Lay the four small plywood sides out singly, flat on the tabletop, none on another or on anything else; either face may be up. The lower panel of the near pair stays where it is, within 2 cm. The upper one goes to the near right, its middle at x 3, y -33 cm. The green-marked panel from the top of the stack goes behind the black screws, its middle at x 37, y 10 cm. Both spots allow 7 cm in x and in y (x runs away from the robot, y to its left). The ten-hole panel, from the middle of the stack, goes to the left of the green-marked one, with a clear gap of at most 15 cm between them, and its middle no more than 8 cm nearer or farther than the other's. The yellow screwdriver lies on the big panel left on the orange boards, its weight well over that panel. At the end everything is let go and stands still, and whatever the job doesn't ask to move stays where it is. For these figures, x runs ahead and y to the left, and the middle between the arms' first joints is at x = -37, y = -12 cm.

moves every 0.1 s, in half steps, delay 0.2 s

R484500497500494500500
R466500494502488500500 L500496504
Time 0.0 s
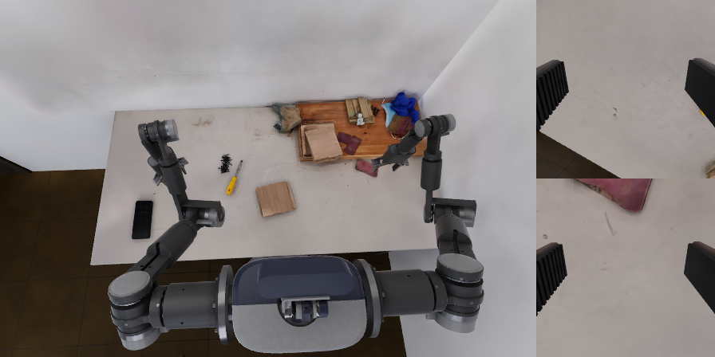C571 R611787357500600499600501505074e637756305 L401777344498600492574507567075e425753304

R428502488502474502500 L500496504
R399504481504462504500
R381504478504456506500e461502510
R375504478504454504500e459498514
R375504478504454504500
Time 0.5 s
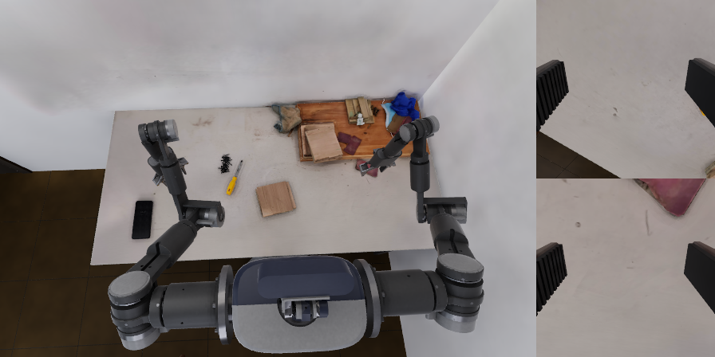C571 R596789354497600500597503525074e631757305 L401777344498600492574507567075e425753304

R373506476504454504500
R371506476504454504500
R371504476504452504500
R371502476504454506500e443486519
R371502476504454506500e443482519
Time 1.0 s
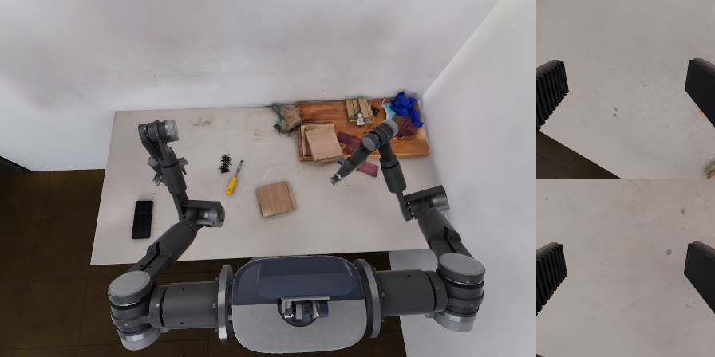C571 R564791349493600501578505563074e617757309 L401777344498600492574507567075e425753304

R375504476504454504500
R377504476504454504500
R373502474504454504500
R375502474504456504500
R375502472504454504500
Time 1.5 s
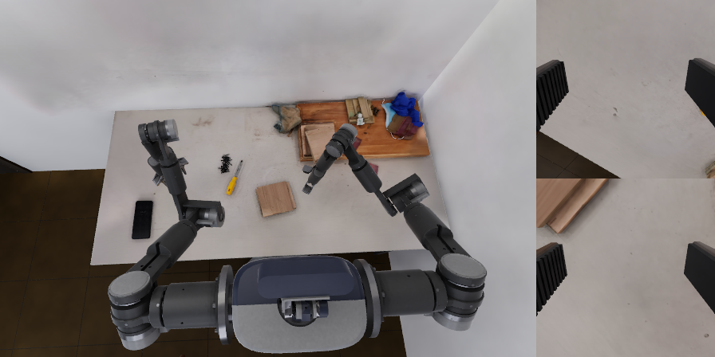C571 R531793343488599500545505589074e601753312 L401777344498600492574507567075e425753304

R375502474504456504500
R373502474504456504500
R373502472504454504500
R381500472504456504500e426448506
R385500474504460504500e428444504
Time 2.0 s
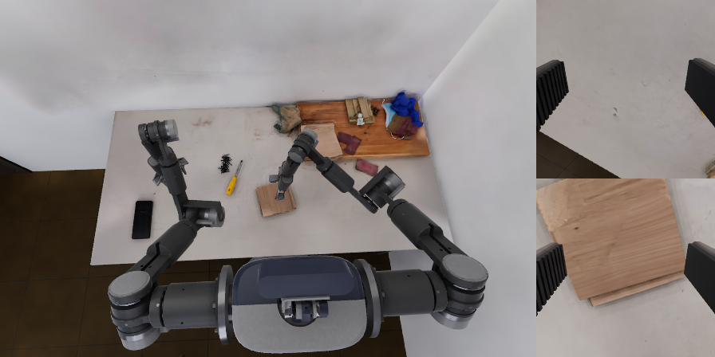C571 R499795338484599498505503600074e581745313 L401777344498600492574507567075e425753304

R421498484504472502500
R449496485502482502500
R476496493500490500500
R492496496
R498496498
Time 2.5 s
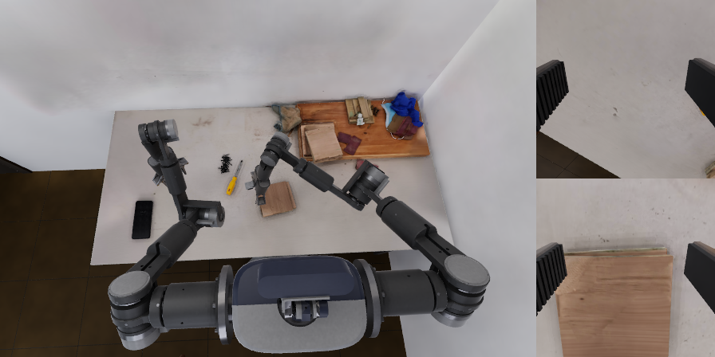C571 R478796334482598495478501598074e567736313 L401777344498600492574507567075e425753304

hold
hold
R498514498
R496530498
R494558496500502502500
R492582494
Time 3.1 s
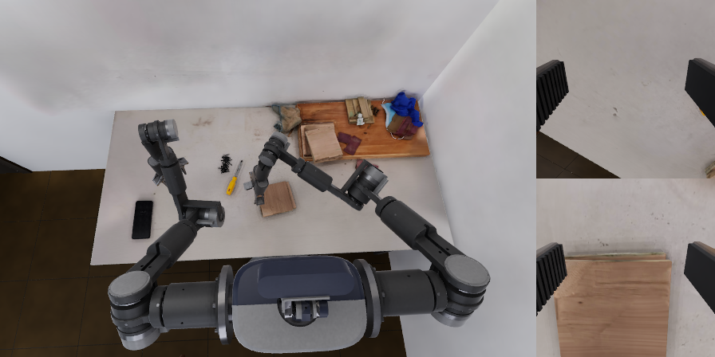C571 R477797334482598495477500597074e566736313 L401777344498600492574507567075e425753304

R498580492e512524491
R498566492498500500500e512516495
R502542498
R502524498
R516510503502502496500
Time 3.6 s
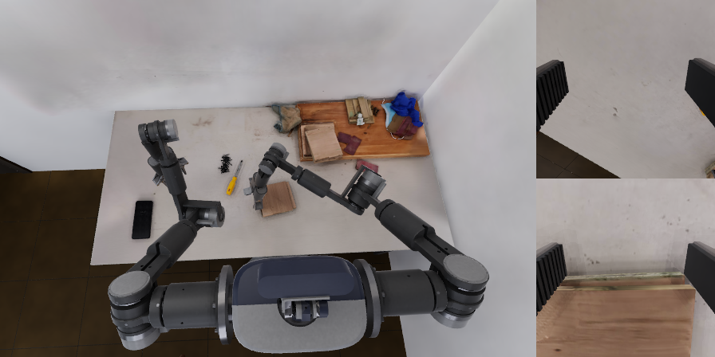C571 R475814333480598496478500598074e567741310 L401777344498600492574507567075e425753304

R532502506502504490500
R547500514503518486500
R557500521503532482500e509486514
R563500519501536482500e511486517
R565498519501536482500
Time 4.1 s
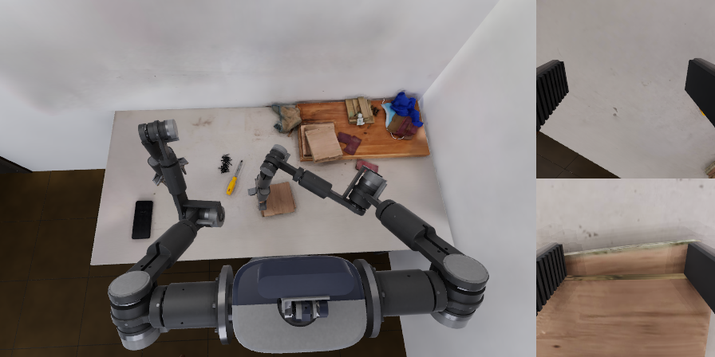C571 R484816335490599499492501600074e570742311 L401777344498600492574507567075e425753304

R566500507501524488500
R562502495500514494500
R565504491500506496500
R569504489
R569502491
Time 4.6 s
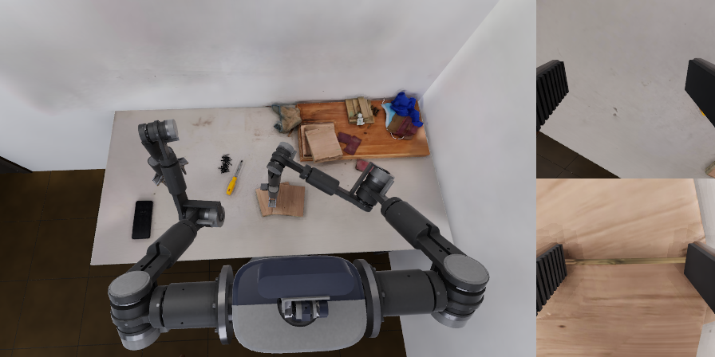C571 R499816337499600500512500599074e577743313 L401777344498600492574507567075e425753304

R570502493
R570502493
R570502493
R556502495
R542502496
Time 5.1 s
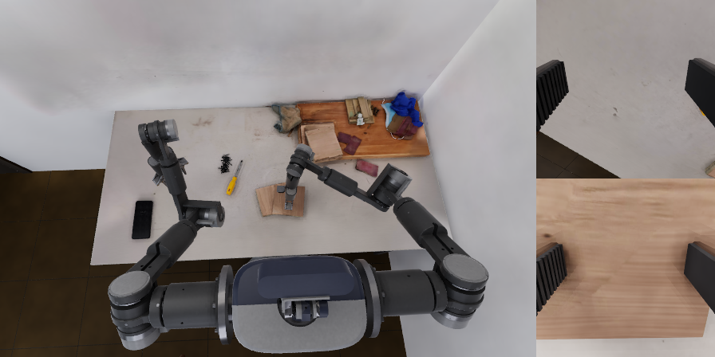C571 R516815335500600500512500599074e592748315 L401777344498600492574507567075e425753304

R517486485500488500483
R499470476500476500483
R490472453500450500488
R500500500500500500500
R500500500500500500500
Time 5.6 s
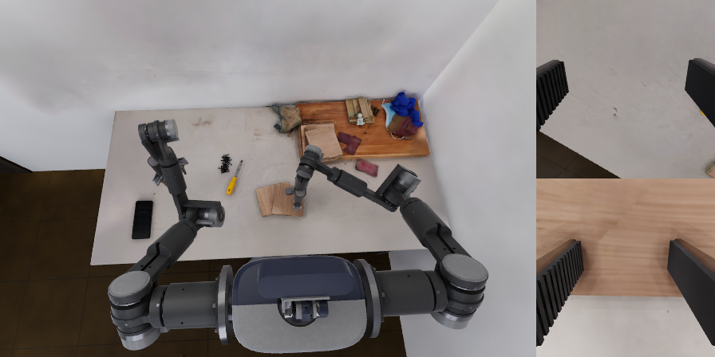C571 R523813329500600499493501600055e599749315 L401777344498600492574507567075e425753304

R505496482498478498500
R498494490500490500500
hold
hold
hold
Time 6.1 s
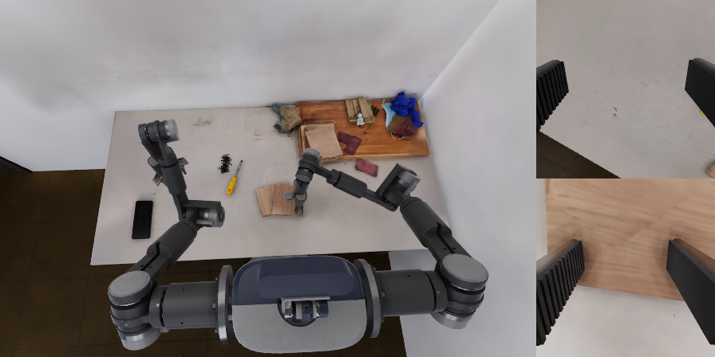C571 R523813328500600499492501600055e599748315 L401777344498600492574507567075e425753304

hold
R498484500
R496466500
R464468508502506504500
R429480517502512506500
R409484516500512508500
R403486515500512508500
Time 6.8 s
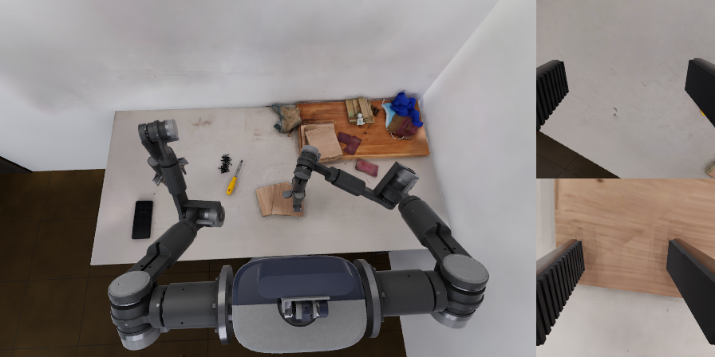C571 R516808330498600499497501600055e593746316 L401777344498600492574507567075e425753304

R407488515502512508500
R411488512502512508500
R438490507500508506500
R458492504500504504500
R482498501
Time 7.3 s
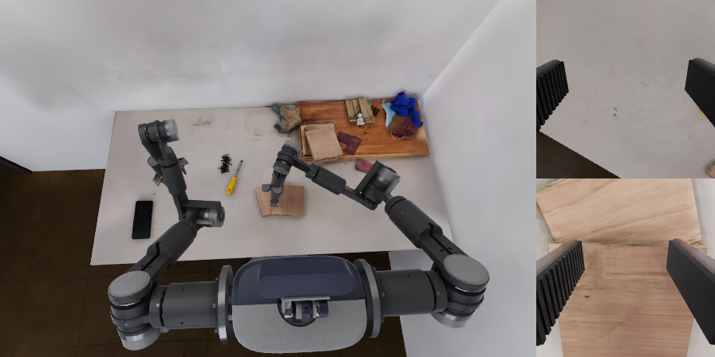C571 R494805334491600500507500600055e579742315 L401777344498600492574507567075e425753304

R494498498
hold
hold
R500516500498502498500
R500534502
R500544502
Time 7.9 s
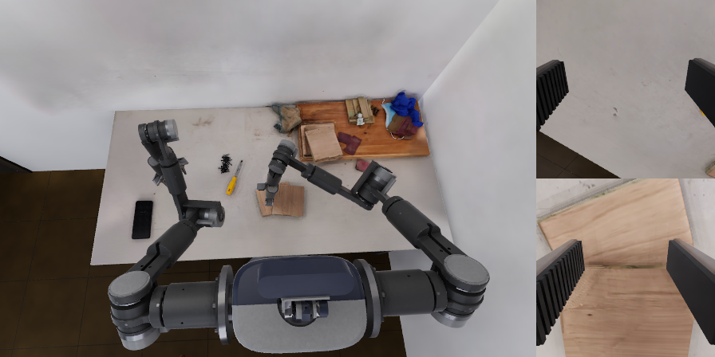C571 R492805335491600500509500600055e576741314 L401777344498600492574507567075e425753304

R502548500
R508538498
R512524497
R526512495
R538504496
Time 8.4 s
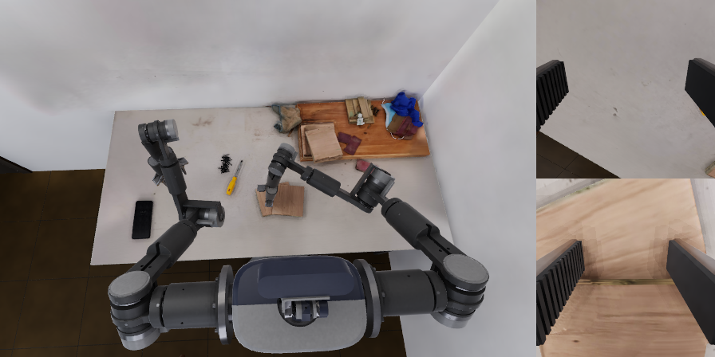C571 R493815336491600500510501599055e578744313 L401777344498600492574507567075e425753304

R550502496e553508515
R556502495e559508513
R560502501
R560502497
R558500497
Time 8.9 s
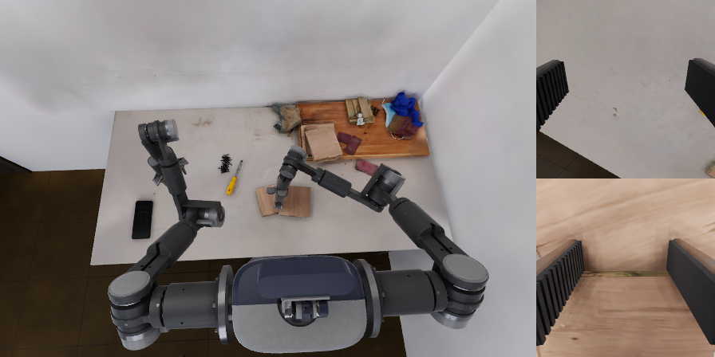C571 R503815334491600500509500600055e587747314 L401777344498600492574507567075e425753304

R558502497
R558502497
R560502497
R548502496
R536502498
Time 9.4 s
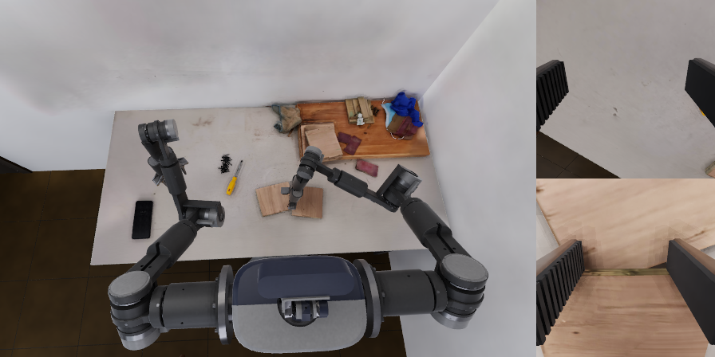C571 R518815333491600501509500600055e601749315 L401777344498600492574507567075e425753304

R514486495500496500500
R498472494500492498500
R491476476502468496500
R492484456502446494500
R495490446502438494500
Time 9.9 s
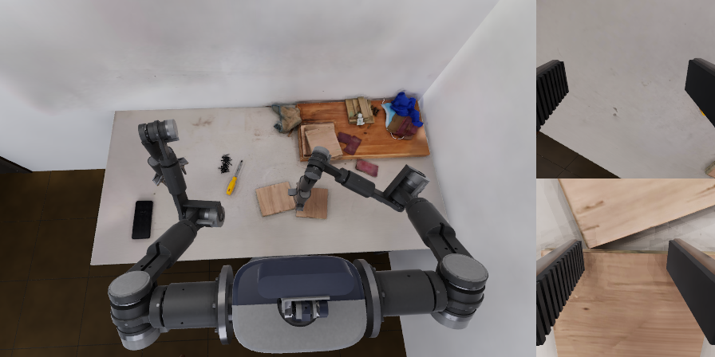C571 R523812330493600500498500600055e605748316 L401777344498600492574507567075e425753304

R493490448502436494500
R494492450502442494500
R492492454504446494500
R496494468502462496500
R497496480500478498500
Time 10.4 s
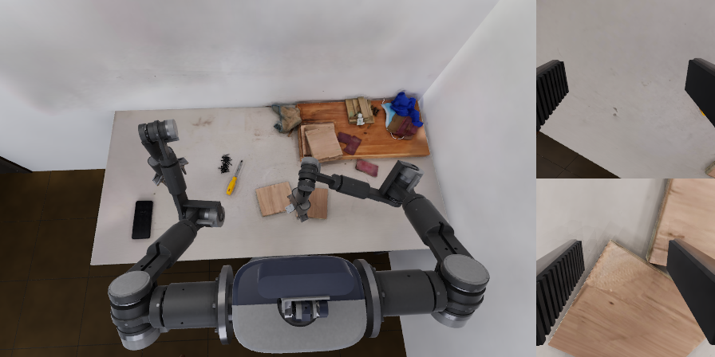C571 R521810316499600499445500584055e601745318 L401777344498600492574507567075e425753304

R498498492500490498500
hold
hold
hold
hold
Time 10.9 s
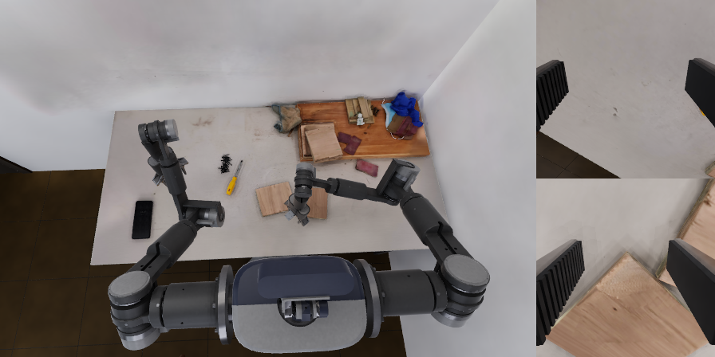C571 R521809314500600500438500578055e599743319 L401777344498600492574507567075e425753304

R500504500500500500471
R500510502500500500471
R500516502500500500479
R498520502
R498526500
R500528500
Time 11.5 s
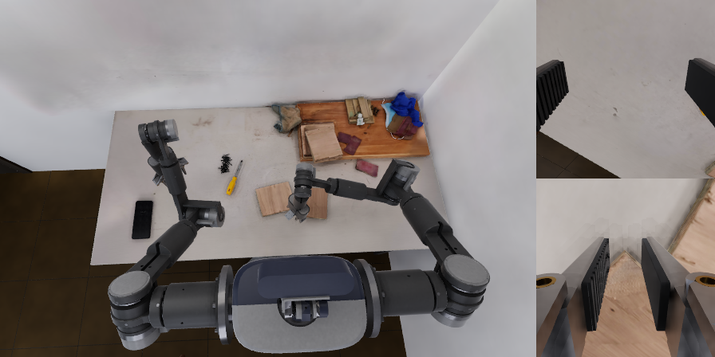C571 R521811314500600500437500578023e599743319 L401777344498600492574507567075e425753304

R502524498
R502518498
R510506506
R519498513
R537498520500494500500
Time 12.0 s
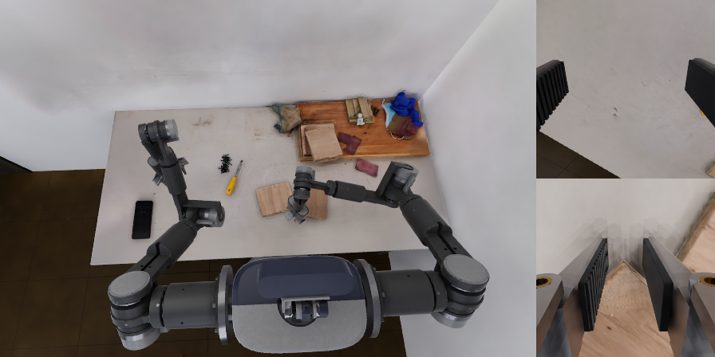C571 R521817315501600500437500578024e602745318 L401777344498600492574507567075e425753304

R549500520500488500500
R555502525502486500500
R557502527502484500500
R551502525500488498500
R543500522500490498500
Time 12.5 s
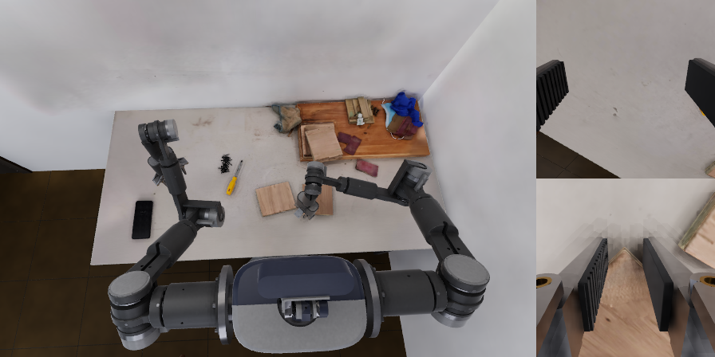C571 R531817319500600500430500571024e610744319 L401777344498600492574507567075e425753304

R523500511e524484507
R510500504e510488506
hold
hold
hold
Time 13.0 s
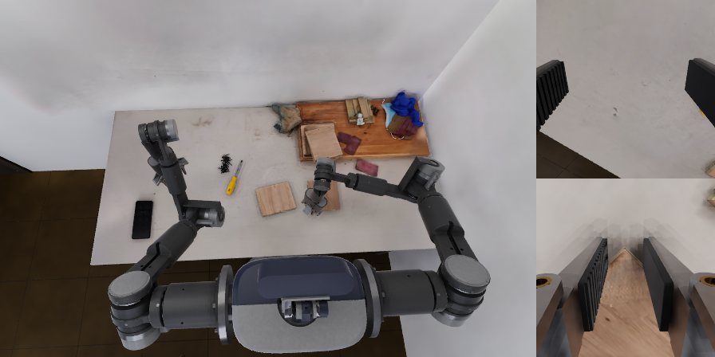C571 R538817322501600500425501566024e617740321 L401777344498600492574507567075e425753304

hold
R498464504500508500500
R496428508500516500500
R498410546502544502540
R506408576502572502540
R509418595502578502539
R509430601502576504521
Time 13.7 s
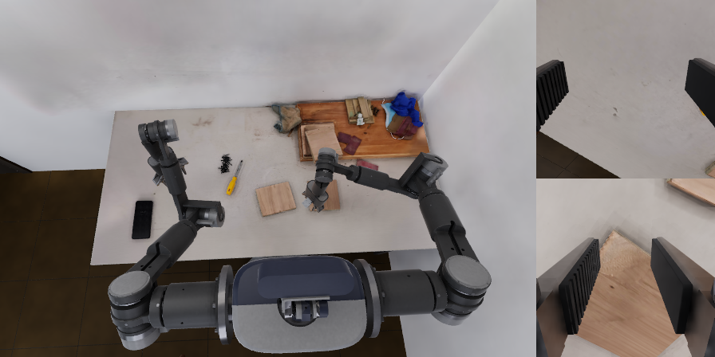C571 R538803327500600499445501583044e616736324 L401777344498600492574507567075e425753304

R511450609504572506510
R512466617504568506500
R514478621504564508500
R514484621506562508500
R516488623506564508500
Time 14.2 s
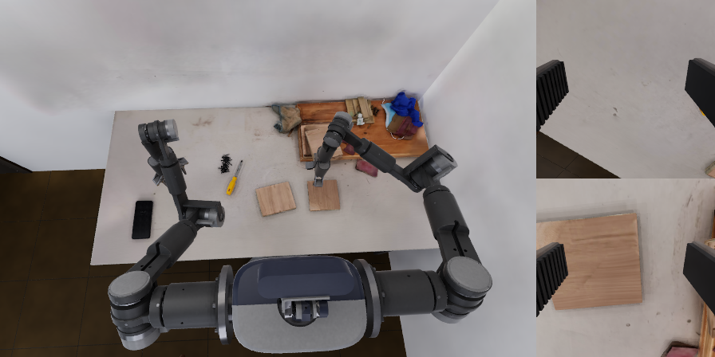C571 R541789355497600502510498600073e615729327 L401777344498600492574507567075e425753304

R512488621506562510500
R512488623506562510500e468488508
R512488623506562508500e457482510
R508488621504562510500
R508486619506560510500
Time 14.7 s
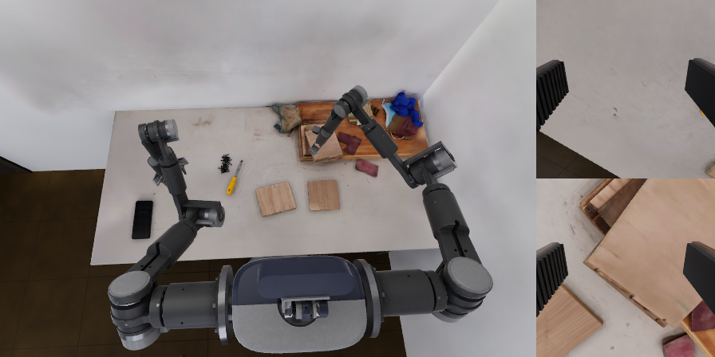C571 R546787389493599512565496576073e611724329 L401777344498600492574507567075e425753304

R508486615506560508500
R507488608504556508500
R500488576502538506500
R496488544502524504500
R497492520502512502500e480480501
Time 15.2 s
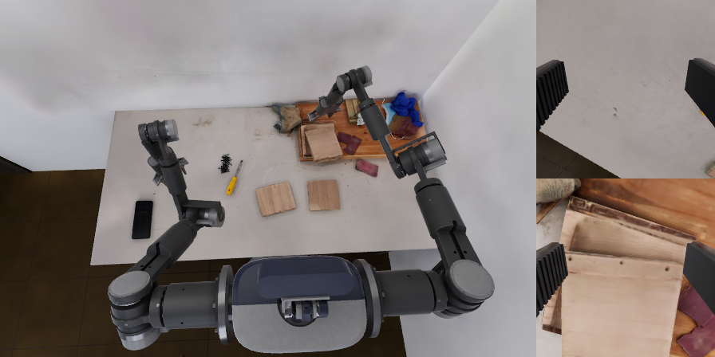C571 R549785421495598521596499529073e597712333 L401777344498600492574507567075e425753304

R498496504
hold
hold
hold
hold
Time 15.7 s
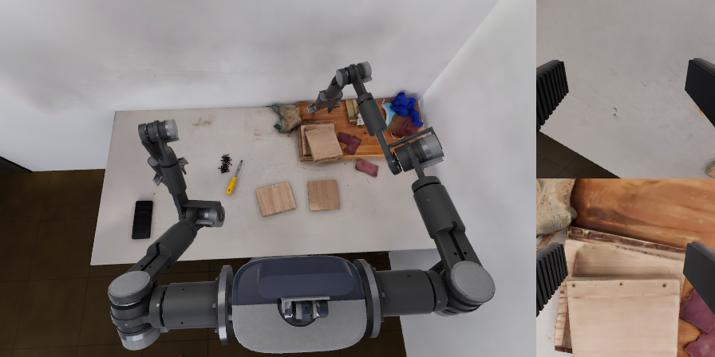C571 R549783424494597522597500523073e592707334 L401777344498600492574507567075e426753304

R498510498 L520502505502500498470
R496522496 L538504510504500496470
R493544490 L575504522508500490478
R489562485 L607506531511500487500
R491570482 L628506534513500487505
R493566484 L632506535515500485500e519520479
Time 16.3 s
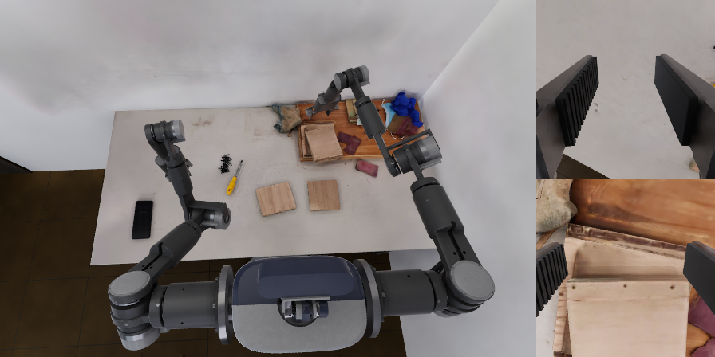C571 R547790422494597522597500523073e592711333 L415778349504600497573499568042e432753302

R497554488 L627508532515502487500
R498544492 L623510532513502489500
R500528496 L627510532513502487500e497520486
R500518496 L625510532513502487500e493518486
R503508486500498500500 L623510532513502487500
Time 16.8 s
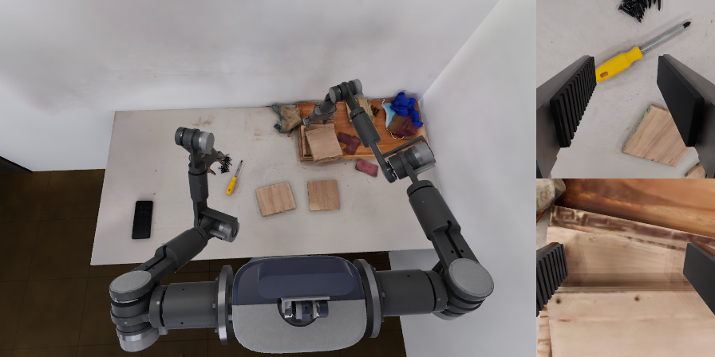C571 R546802420494597522597500523073e592718331 L446779358515598510571482569043e438756298

R503502474500496500500 L621508532515502489500
R506504464500486500500 L623510530513500487500e496510492
R506506458500478500500 L627510532513502487500e494506498
R510506454500474500500 L621512530515502489500
R510506454500472500500 L623510528515500487500
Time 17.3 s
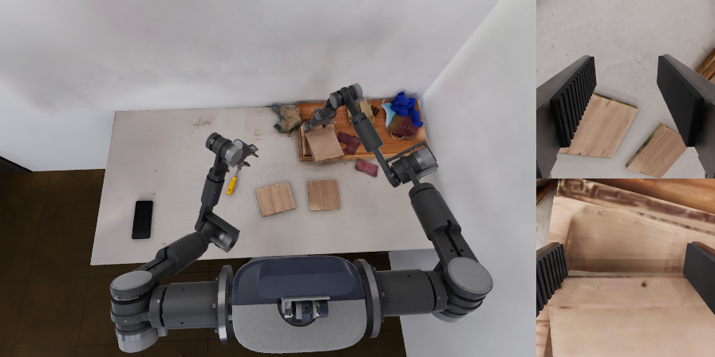C571 R546803413492597522595501533073e599726329 L483780369530592524566462564043e439760294

R512506457500474498500 L623514516517500481500e497520478
R514504455500474498500 L620522504521500479500e494534464
R512504465500478500500 L613532486525500477500
R511504473500482500500 L616540472527500473500
R506486500500498500500 L615552452530500467500e467576388
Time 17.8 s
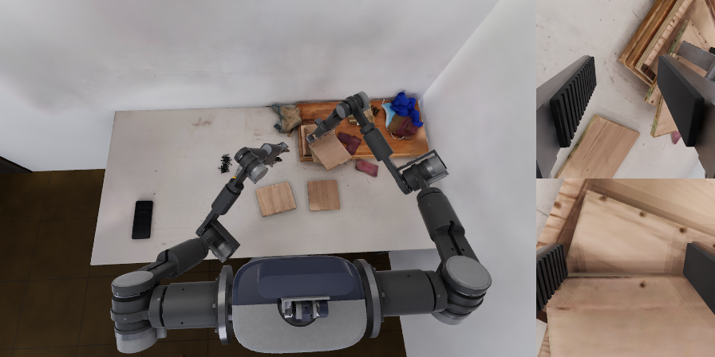C571 R547803402487597519584500555073e609732326 L515783375545579543556438555043e438767285

R499468526500510500500 L611558439532498466500e452574375
R500450550500528500500 L600568431532500468500
R507436566500544500500 L600566429532500468500
R507436564500542500500 L569556443519500477500
R505440560502540500500e445440519 L546542458509500486500e513508435
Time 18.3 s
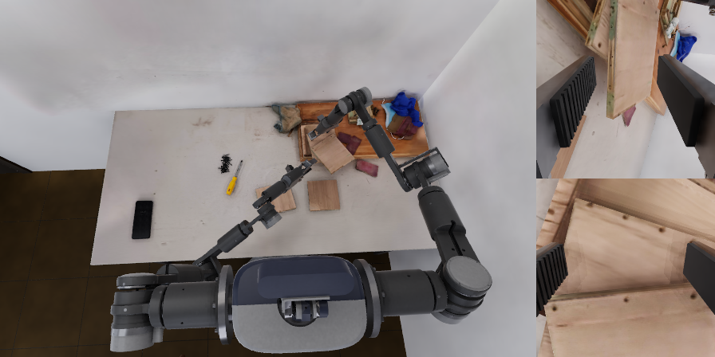C571 R549798407490598519590501544073e608729328 L542791365563545563532411532043e434781260

R504458542502528500500e459458512 L519518485504498494500e499504480
R495472524500516502500 L506510492
R498486510500508502500
R498494504
R500500500
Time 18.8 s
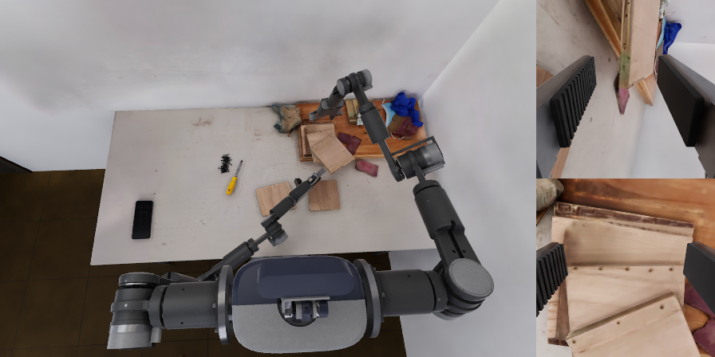C571 R551787418496598521598500519073e598717332 L550798359566535566524406525043e436783245

hold
hold
L508502508
L515504519
L530510536
L542514550e529482556
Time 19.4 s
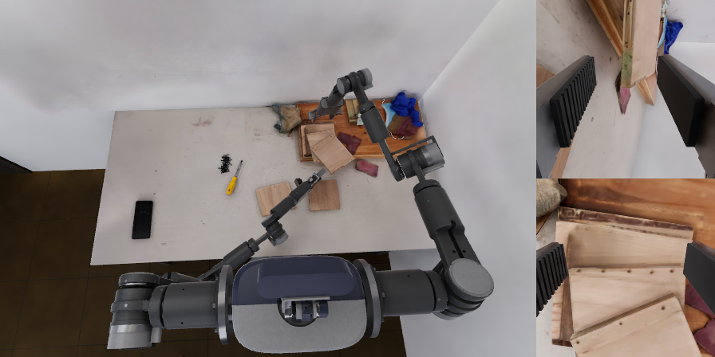C571 R551787418495598522598501518073e598717332 L551798359566535566524406525043e437783247

L544512548e527480557
L538510544
L527508529502500500460
L517506519502500500460
L508504508500502500468
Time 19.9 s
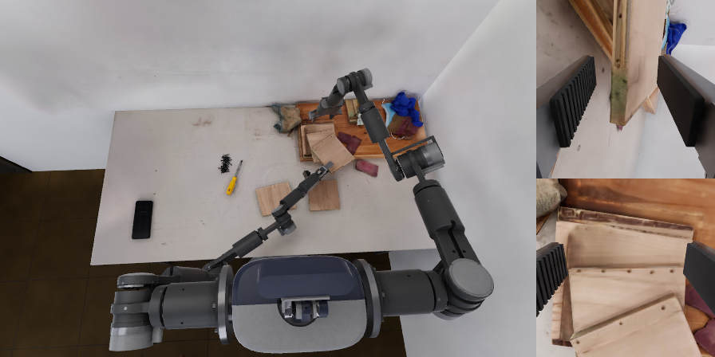C571 R551787418495598522598501518073e598717332 L561802370566535566524406525033e444779257

L502502504498500500482
L498500502500500500482
L498502500500500500483
L498476500504500494490
L500448500511500489490
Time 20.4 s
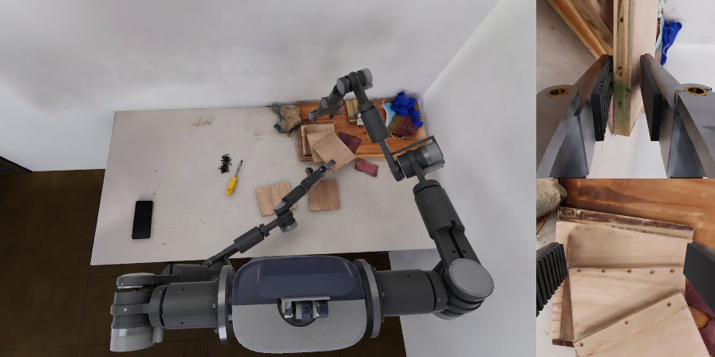C571 R551787418495598522598501518073e598717332 L563800372567533566524406523018e444778261

L498438500513498487485
L498436500511498487489
L500464498506500492490e494504496
L500490500502500498490e492502506
hold
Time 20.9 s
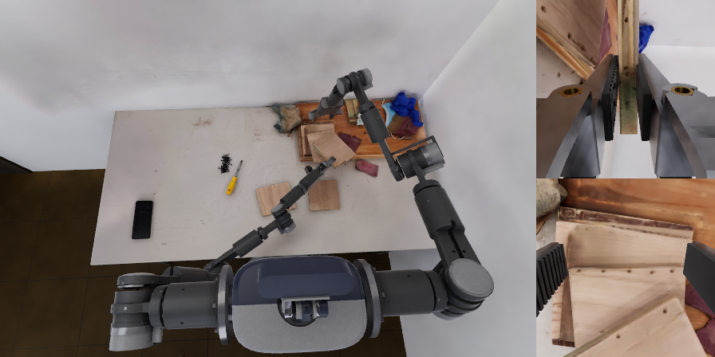C571 R551787418495598522598501518073e598717332 L562790372569522569515403517011e444779257

hold
hold
hold
hold
hold
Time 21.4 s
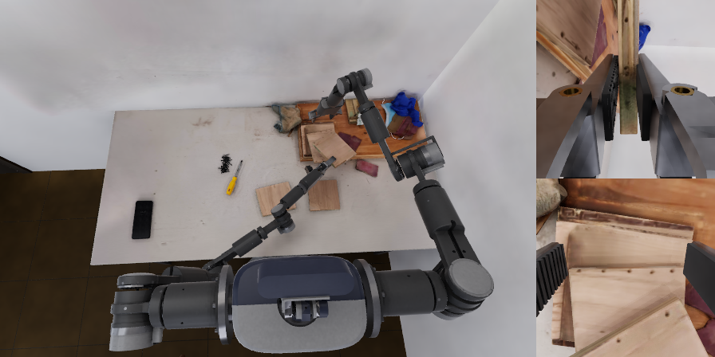C571 R551787418495598522598501518073e598717332 L562789372569522569514402517011e444779257

L484500503500496500490
L470502507500492500490
L435508513498480502490
L405510519498470502490
L389510521496466500490e495512442
L383514522496466500490e490510453
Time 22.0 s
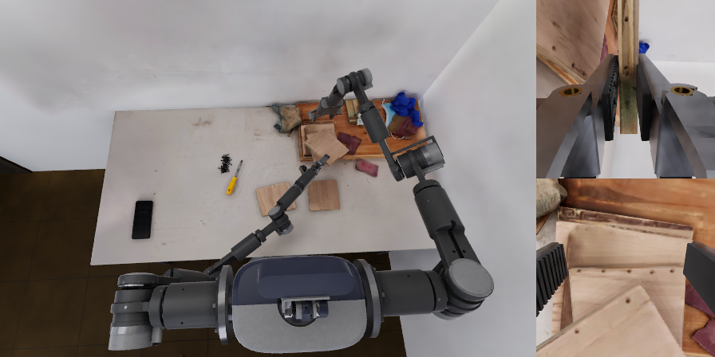C571 R551787418495598522598501518073e598717332 L552789375561522576514402517011e444780251

L381512522498466502490
L379512522498464502490
L383510526496464502490e491504486
L384508532496466502490e482504505
L390504543498468502490
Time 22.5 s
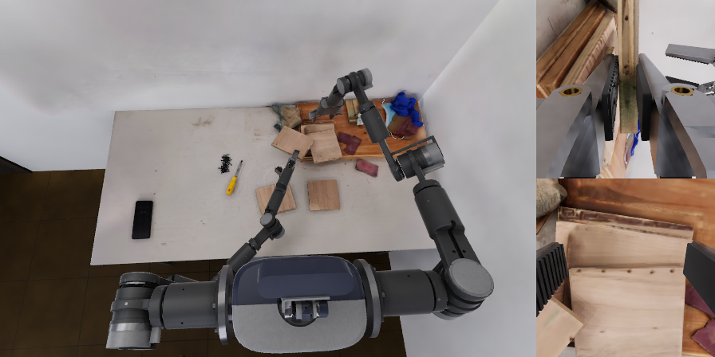C571 R551787418495598522598501518073e598717332 L517792382529526592507403525011e444782240

L393506551500470504490
L399506561498472502490e479500557
L402504571498472502490e470498577
L408498578500474504490
L408502578498474502490
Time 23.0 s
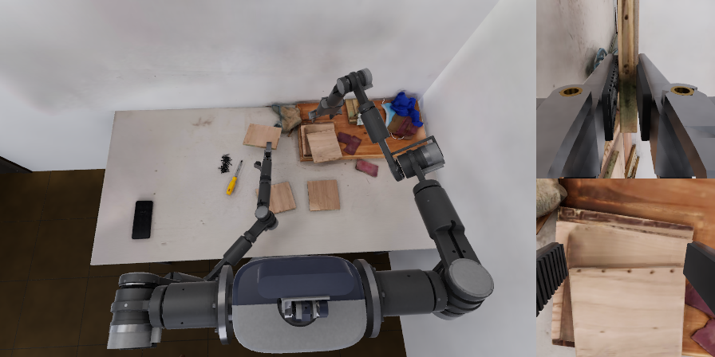C571 R551786418495598522598501518073e598717332 L488794396502528596501404528011e441781248

L415512564494478502490e485486569
L417518556490480504490e477486569
L422524544486484507490
L424532534482486505490
L447536521486490501490e480490537
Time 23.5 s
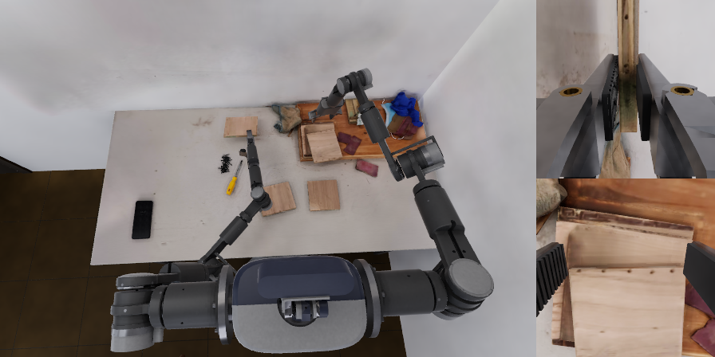C571 R551786418495598522598501518073e598717332 L466799411482536592498407536011e438778264

L467538514492494502490e472494533
L483524511490498498535
L492510508483498489535
L498504504481496485530
L500500506483496485512e488484541
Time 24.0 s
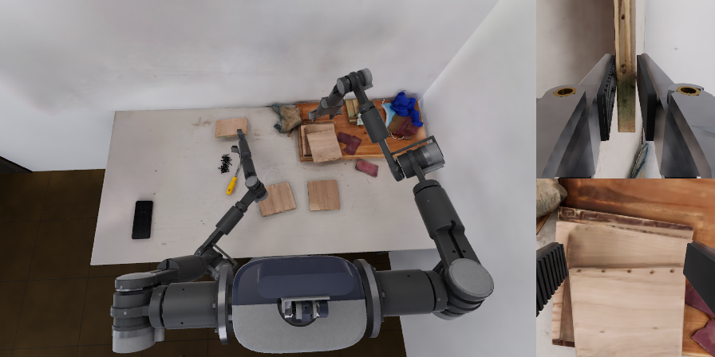C571 R551786418495598522598501518073e598717332 L458808414478546586496412547024e435776271

L502512490473498487500e481478551
L501514480463500488500
L505506472472498491500
L505498472486498495500e479496517
L505502474492500498500e461502516
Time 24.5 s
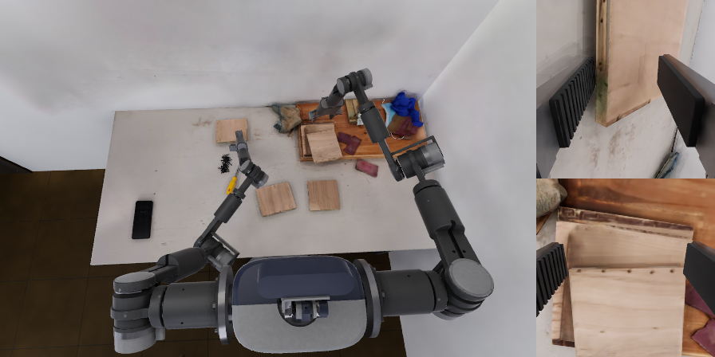C571 R551786418495598522598501518073e598717332 L457811410483571569484429569043e435771280

L495496486
L496498494
Le488500505
Le488498505
hold
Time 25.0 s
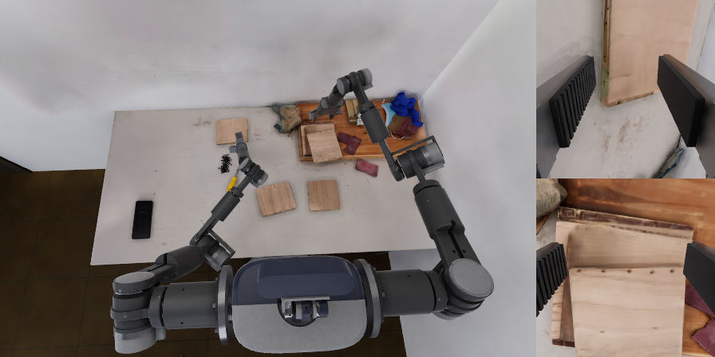C571 R551786418495598522598501518073e598717332 L459812406484573566483432571043e432771282

hold
hold
R498512500 L509476486
R498522500 L517450475
R494544500 L552438467506514496500e476504501
R490562500 L578440460510526494500e456512498
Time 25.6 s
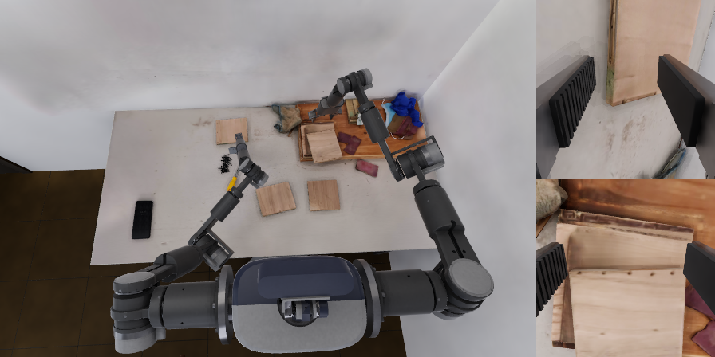C571 R551787418495597522598501518073e598717332 L459809404483573566483432571043e430771282

R488566495 L590452456516536497500
R488562495 L606462455520542495500
R494550496 L609472451518544495500
R498538494 L605476451516542495500e459516476
R500526496 L604486453516542495500
